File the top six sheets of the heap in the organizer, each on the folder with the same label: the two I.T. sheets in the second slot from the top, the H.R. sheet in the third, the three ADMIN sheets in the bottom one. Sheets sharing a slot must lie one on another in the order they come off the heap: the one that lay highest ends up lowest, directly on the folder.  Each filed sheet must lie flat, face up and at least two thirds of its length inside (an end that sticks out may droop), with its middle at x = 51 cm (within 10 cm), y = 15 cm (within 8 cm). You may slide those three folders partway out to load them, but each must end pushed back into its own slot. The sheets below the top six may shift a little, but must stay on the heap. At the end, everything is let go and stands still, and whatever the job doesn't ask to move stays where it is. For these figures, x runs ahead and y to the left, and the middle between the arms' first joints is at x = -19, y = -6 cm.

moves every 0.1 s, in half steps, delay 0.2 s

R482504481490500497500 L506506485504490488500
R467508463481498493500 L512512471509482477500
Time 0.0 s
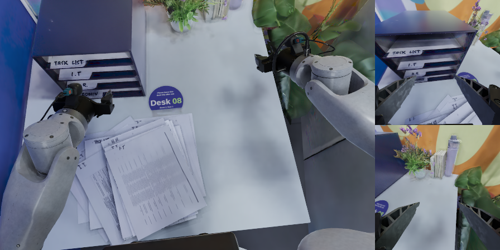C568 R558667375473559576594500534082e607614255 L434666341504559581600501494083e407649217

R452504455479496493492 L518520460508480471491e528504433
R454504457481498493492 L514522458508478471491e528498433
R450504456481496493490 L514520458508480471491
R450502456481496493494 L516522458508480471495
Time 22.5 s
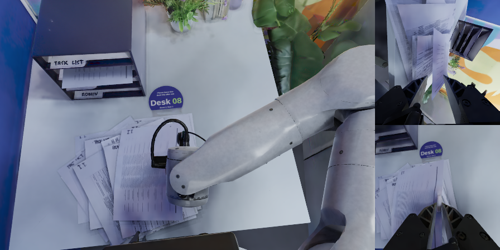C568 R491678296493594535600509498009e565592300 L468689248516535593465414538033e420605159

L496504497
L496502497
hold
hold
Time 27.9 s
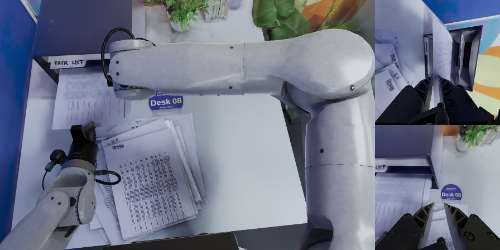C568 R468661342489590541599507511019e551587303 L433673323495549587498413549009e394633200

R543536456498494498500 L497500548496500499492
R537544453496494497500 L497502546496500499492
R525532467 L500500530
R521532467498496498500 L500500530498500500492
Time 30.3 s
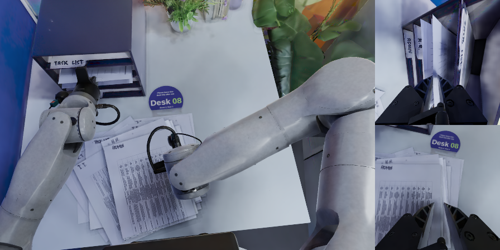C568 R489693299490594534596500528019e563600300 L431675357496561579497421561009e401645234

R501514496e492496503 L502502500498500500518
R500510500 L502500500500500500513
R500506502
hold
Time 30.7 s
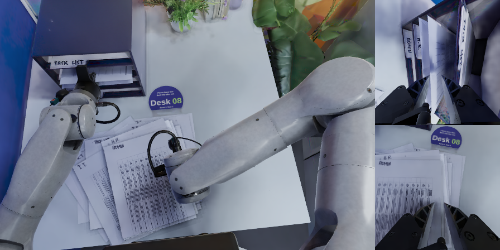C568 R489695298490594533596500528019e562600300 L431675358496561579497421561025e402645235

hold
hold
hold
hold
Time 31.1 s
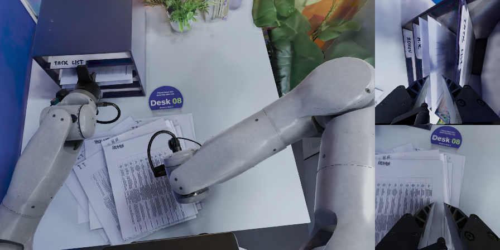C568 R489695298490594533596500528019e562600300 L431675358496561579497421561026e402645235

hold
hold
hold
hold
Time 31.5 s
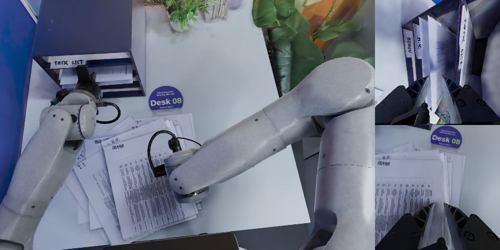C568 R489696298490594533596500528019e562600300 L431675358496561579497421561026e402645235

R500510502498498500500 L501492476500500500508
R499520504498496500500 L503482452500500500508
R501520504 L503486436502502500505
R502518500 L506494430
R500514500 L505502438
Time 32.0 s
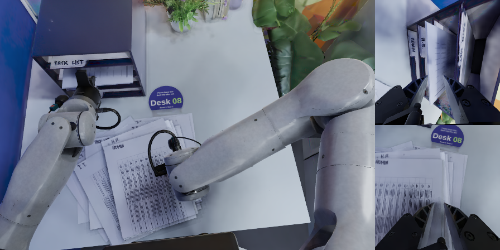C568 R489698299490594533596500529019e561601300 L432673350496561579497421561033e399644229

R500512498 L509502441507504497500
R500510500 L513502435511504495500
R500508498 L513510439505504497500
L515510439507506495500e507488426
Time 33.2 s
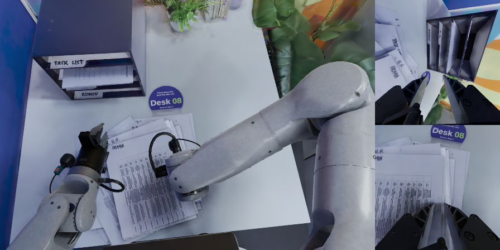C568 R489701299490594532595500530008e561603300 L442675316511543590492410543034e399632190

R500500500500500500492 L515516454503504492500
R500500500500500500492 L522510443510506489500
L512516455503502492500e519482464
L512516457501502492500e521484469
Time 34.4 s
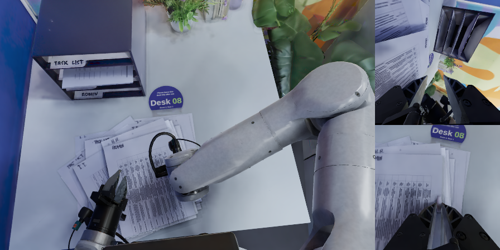C568 R489701299490594532595500530008e561603300 L455681285522529593475410535034e407617170

L532516446498498488500
L530516446498498488500
L530516446497498490500
R500492500 L526518445497500492500
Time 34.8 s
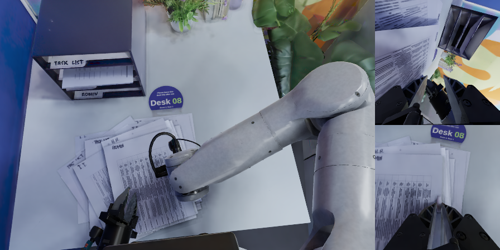C568 R489701299490594532595500530008e561603300 L462684273524527593466413534034e411615166

R500484500 L524518445497500492500
R500468500 L518518444
R498454500500502502492 L516518444
R501444496499510504492 L511518449498504500500
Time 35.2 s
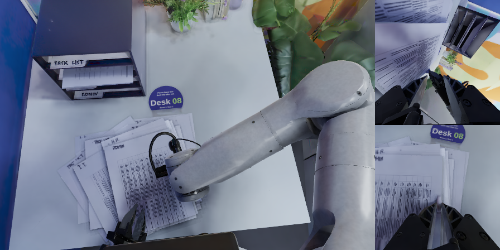C568 R490700298491594532595499530008e561602300 L467687263524527593462415535034e413613165

R505438493499516504492 L511518453e483496508
R510440487501522506492 L508514461500504502500e480500511
R512448486501526508492 L507512469499506504500
R508466487499518506492 L503508482
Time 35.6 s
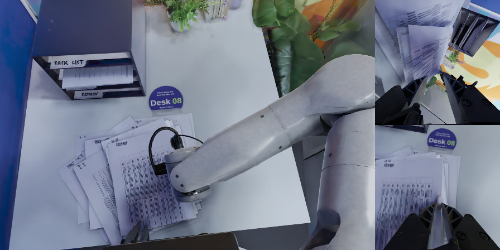C568 R491688297492594533598502518008e564598300 L469690252526528592462415536034e413612164

R508474489499516504492 L502506484
R510474487499518504492e497472504 L500506486500502502500e484502510
R508476487499514504492e493466503 L500506486e480504513
R507480493502510502492 L501502490
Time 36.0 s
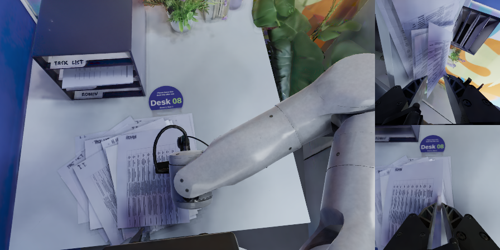C568 R494682294494594533600505503008e566596300 L470692249527529592464414537034e412612165

R505488493502508502492 L501502494500502500500
R503488492500506502492
R503486490500508502492e489470505
R503486492499510504492e485466504 Le484506514
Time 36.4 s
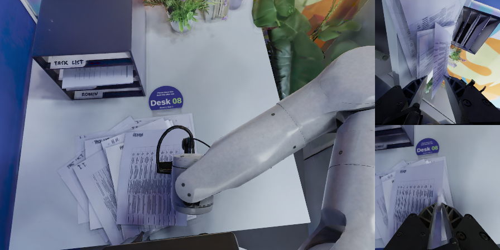C568 R495680292495594534600506497008e565592300 L470692247528529592465414537034e410612166

R505486495502508502492 Le482508516
R503490494502506500492
R501494494
R498496498
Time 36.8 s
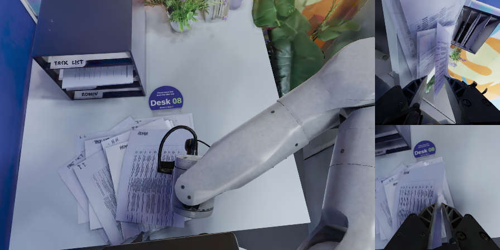C568 R496677291496594535599508489008e564588300 L470692247528529592465414538034e408613168

hold
hold
hold
hold
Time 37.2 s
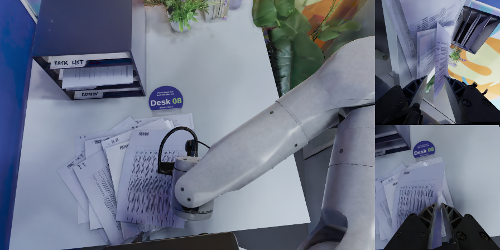C568 R496677291496594535599508489008e564588301 L470692248528529592465414537034e408613168

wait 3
L505508523501504504500
L508516544503508508500
L506510543503504507500
L505504535
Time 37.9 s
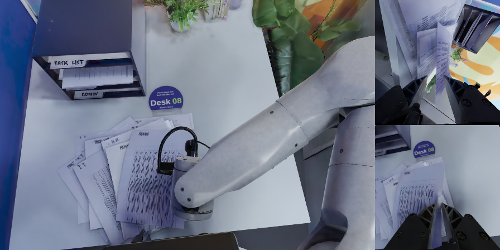C568 R496677291496594535599508490008e564587301 L471694251530530591469413539034e408615169

Re492484501 L507502523
Re492482501 L506502517
L505500509502500500466
L501498504502500500466
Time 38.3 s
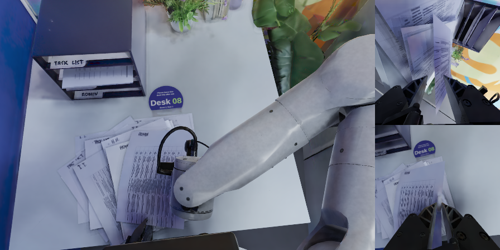C568 R496677291496594535599508490008e563586301 L471695256529529591470412538034e408618170

R502502498 L500500500500500500481
L500500500500500500491
L500500500500500500492
L500500500500500500492
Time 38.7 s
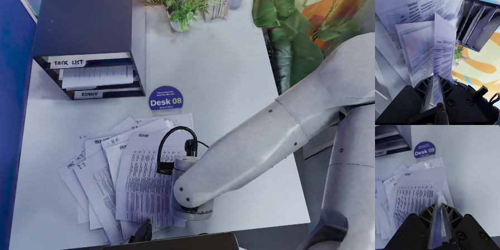C568 R496677291496594535599508490008e563586301 L472695256530529591470412537009e409619170

R492506511502494500492 L491492509496498514492
R484512524504488501492 L482482516492498529492
R470520538502488500492 L470476528491496533492
R459526547500488500492 L461480535490492531492
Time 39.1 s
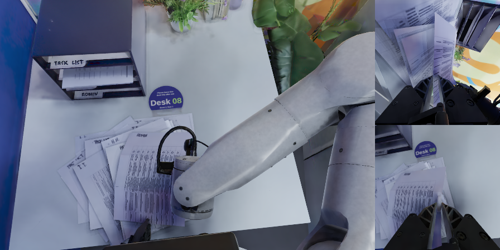C568 R494678293494593536599509494008e562586301 L470695258525535590480411540009e408617170

R471516530 L474486525494494515492
R470514528498498500492 L474492525495496507492
R454520538496494499492 L459500532490496511492e471496522
R449522547496494501492 L454494540490494513492e468498526
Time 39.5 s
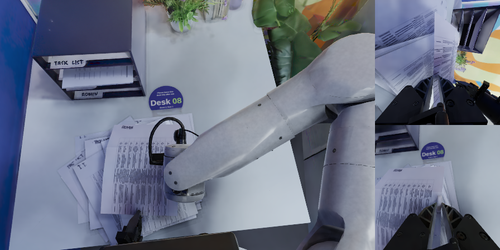C568 R488682300493594535600508500008e559588302 L464693263516544588491412546009e404614171

R451520545496496501492 L456494542492496511492
R449518547496496501492 L455496544493496509492
R451514544496498499492e473534502 L456496540495496509492
R451512545496498499492e473536502 L458494542495496507492
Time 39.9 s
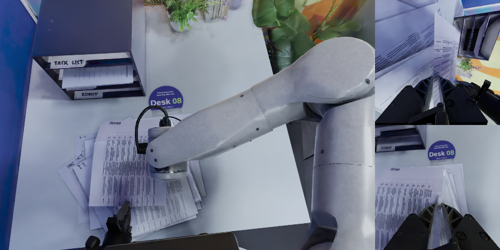C568 R478687309491595531600508505008e553592303 L455693270509552585496415553009e400613175

R447514549496496501492 L455496546493496507492
R453510546 L460494543497496506492
R455504548500498502492 L461494545499496504492
R450502553498496502492 L459498549498496502492
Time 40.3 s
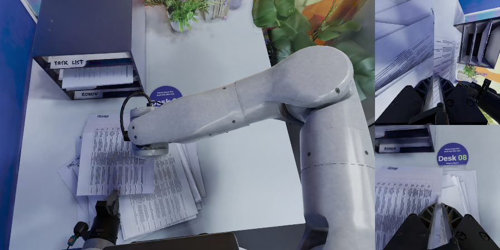C568 R469689317490595528599508507008e547597303 L446692278505556583498417556009e396614178

R459500549e472526498 L465494546
R461502549e470530496 L467496548502498502492
R456506552500498502492 L464504551500496502492
R465500544 L472500542
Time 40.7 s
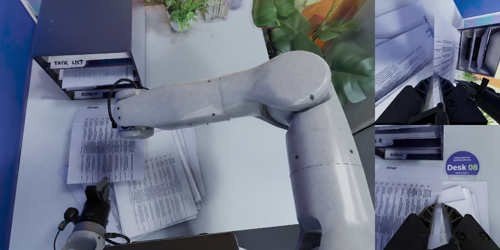C568 R461691326490596526599508509008e540599303 L439693287502557582497418557009e394616182

R477500545 L481500546
R484506556498500500492 L486506555
R489512563496502499492 L491504563496500501492
R493516560494502501492e471528490 L495506562494500501492e505544533
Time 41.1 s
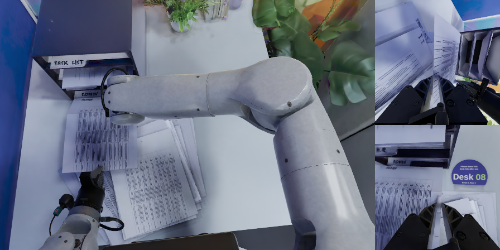C568 R456692337489596526599508511008e535602302 L435694297501557582497418557009e394621186

R499504546496502501514e485522494 L497502560494500499492e507544533
R502492531498504502512 L496504558492500499492
R525478512500502500509 L495504560492500499492
R549472499 L497504562492500499492
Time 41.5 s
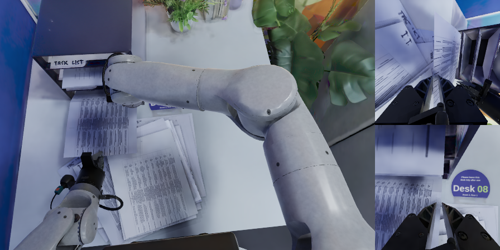C568 R456693346490597523599508510018e533604301 L434696308501563578497422563009e394629194

R564476487 L499504563494500499492
R569480482 L499502563494500499492
R549486485 L500502542
R544494476502498500500e557504496 L498500542496500499492
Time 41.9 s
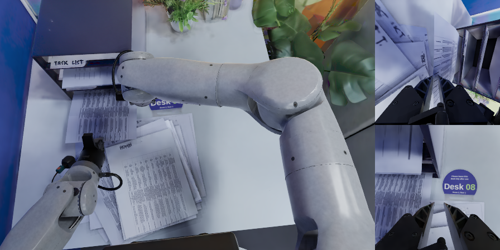C568 R466689342490597523599508510019e543602302 L433698319501568573497427568009e395636204

R548498460504494501500e564506493 L499508546490502499492
R540500461 L499502546
R538500459502496498500 L499502546496500499492e517524539
R540500449505494497500 L499510546492500501492
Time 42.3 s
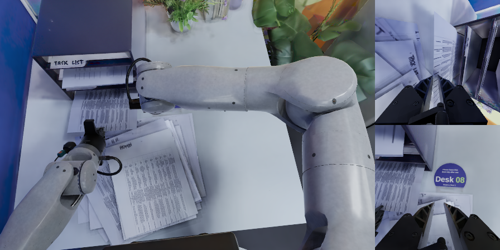C568 R474688335489596524599508513019e554601302 L432698328502571571497429571009e397641213

R533500454504494499500 L500502544494500499492
R531500454504494499500 L500502544
R532502444504494499500 L499506548
R525502451502494498500 L500506540498500500492
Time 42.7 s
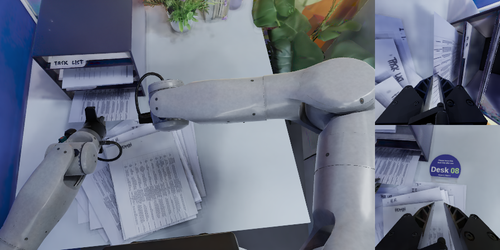C568 R481688326489596527598506517019e562601300 L432700337502574567497433574009e399644221

R525506451505494497500 L500506540
R526508443507494497500e526514490 L499506548
R519508454e520512491 L499504534
R516512458500496500500 L502502531504500501492
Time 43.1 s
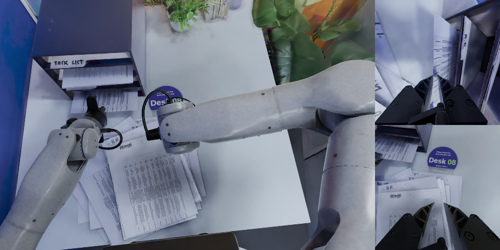C568 R486689315490595531597503522019e566601299 L431702346502575566496434575009e402646228

R516512458502496498500 L501506533
R513510464 L503504525
R508508471502496498500 L501502522504500501492
R508510471 L501502524
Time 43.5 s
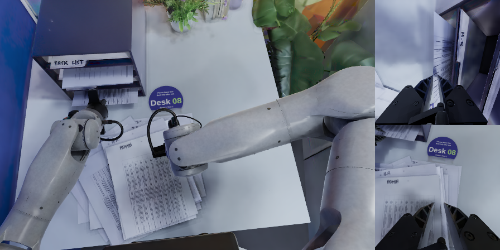C568 R489691307490595531597502525019e568603298 L431702351502574567496433574009e404648232

R509512469500496498500 L501504520
R505508477 L501500518504500501492
R505506480 L502502514e514508504
R503506482502498500500 L503504510
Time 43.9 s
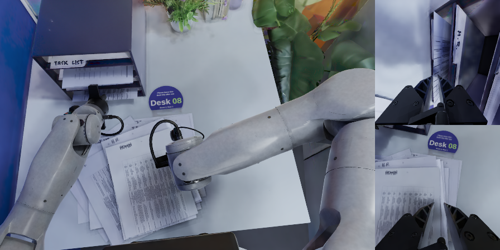C568 R490693302490594532596501527019e568604298 L431703355501572569496431572009e406648235

R502506484e489490506 L501500510
R502504484500498500500e489488506 L499500510502500500492
R499506496 L499500506502500500518
R498512500 L500500502500500500518
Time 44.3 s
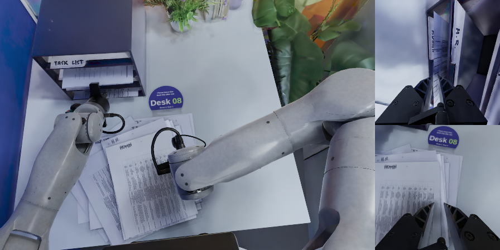C568 R491694298490594532596500528019e568604298 L431703357501571570497430571009e408649236

R500510502 L500498502500500500513
R500506502
R499502504
hold
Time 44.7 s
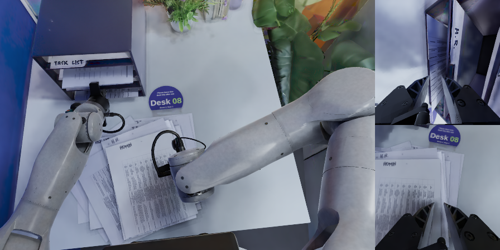C568 R491696298490594532596500528019e567604298 L431703358501571570497430571025e408649237

hold
hold
hold
hold
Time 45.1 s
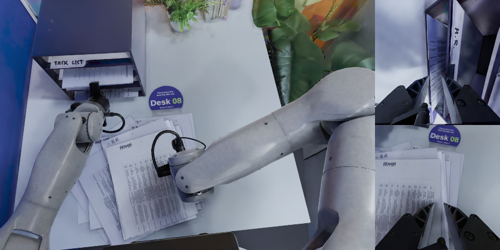C568 R491696298490594532596501528019e567604298 L431703358501571570497430571026e408649237

hold
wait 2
R498510502500498498500 L501484482500500500506
R497520504500496498500 L503470466500500500506
R498522502 L503466448502500500506
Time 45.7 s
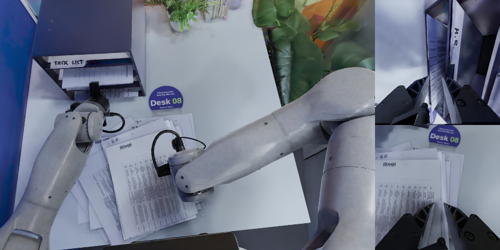C568 R491696298490594533596500528019e567604298 L431703357501571570497430571027e408649236

R500520500 L507468436
R498514498 L506480446
R500512498 L508482447507502497500
R500512498 L511482437511504495500
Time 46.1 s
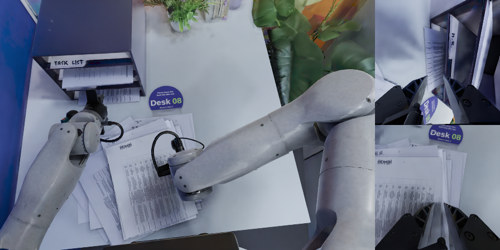C568 R491701299490594533596500530019e565606298 L433696347501570571497429570034e403647226

R500510498 L511490441507502497500
R498504498 L512490441510502497500
L517484436515504496500
L516496444509504495500e503486434
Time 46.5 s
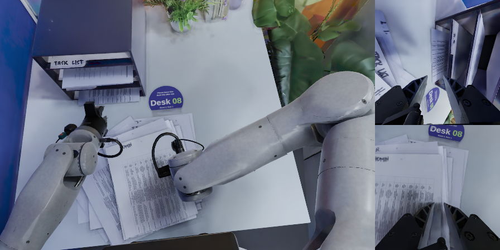C568 R491702299490594532595500530019e565607298 L434692337504565576496424565034e400644216

L518494444511504494500e510486433
L521486436517502492500
L518498446511502494500
R500500500500498500480 L520500446509504493500
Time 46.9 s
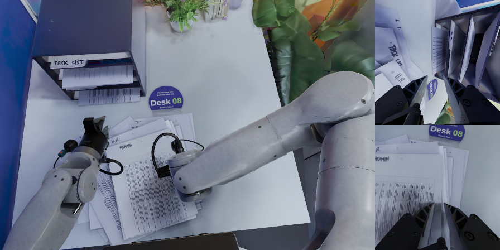C568 R491702299490594532595500530019e565607298 L438688325509554584494417555034e401640201

R500500500500498500480 L523490441516504490500
R502500500500500500493 L517498452509502493500
R502500502500500500492 L517500450509502493500
R500500500500500500492 L525490441516504490500
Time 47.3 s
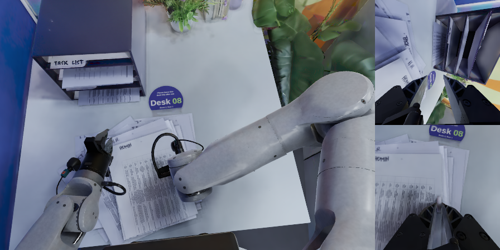C568 R491702298490594532595500530008e565607298 L442687316513547587491413548034e402635190

L517504454505502493500
L514502456505502493500
L522492447512504490500
L528502431508502489500e521468452
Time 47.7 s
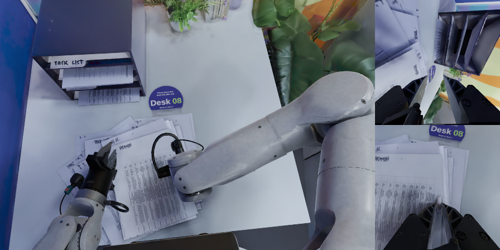C568 R491702298490594532595500530008e565607298 L446685307518537591487409539034e404629182

L526504431506502489500e522470457
L526504433502500488500
L524508435499500490500
L529506438498500488500
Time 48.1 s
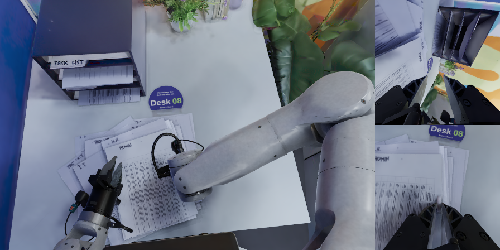C568 R491702298490594532595500530008e565607298 L451684294522530593481408534034e407624175

L531508440497498490500
L535508442498498488500
L537510443496498485500
L534510444496498487500
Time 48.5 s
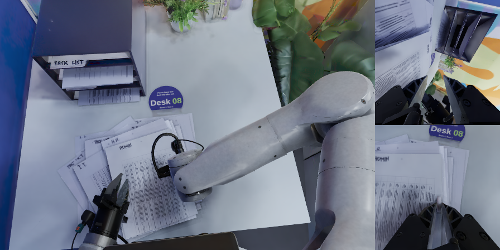C568 R491702298490594532595500530008e565607298 L457685282523528593473410534034e409619170

L534510444496498487500
L532510444498498488500
L530510444497498490500
R500492500 L528512443495498491500
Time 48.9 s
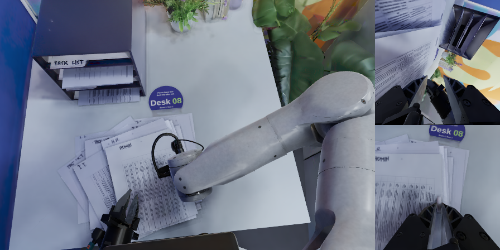C568 R491702298490594532595500530008e565607298 L463686272524527593465413534034e412616166

R500484500 L526512443497500492500
R500468500 L518512444
R498454502500502502492 L514514443
R500444498501510504492 L511514449498502500500
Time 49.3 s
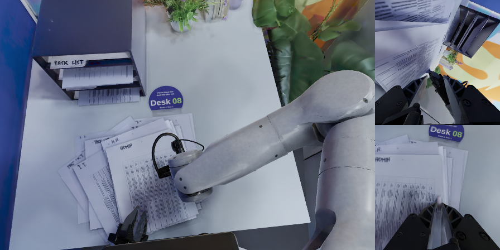C568 R491700298491594532595499530008e566606298 L467688261525526593461415535034e414614164

R503438492501516504492 L509514453498504502500e485494506
R506440485499524506492e506470503 L508512461498504502500e480498509
R508448487499526508492e503468505 L509512467498506502500
R505464493501516504492 L505508480
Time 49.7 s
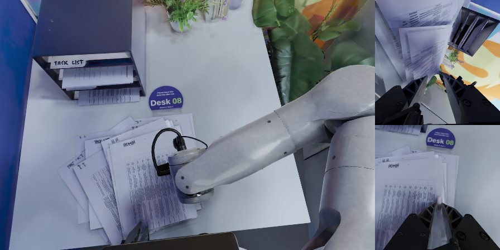C568 R493690296492594533598501521008e568602298 L469690253527527593462415536034e414612164

R505472493501516504492 L502506484
R506476487499518506492 L502504486500502502500
R506478487499516504492e491470505 L502504486e482504512
R505482491499514504492e485462508 L502502488e480506515
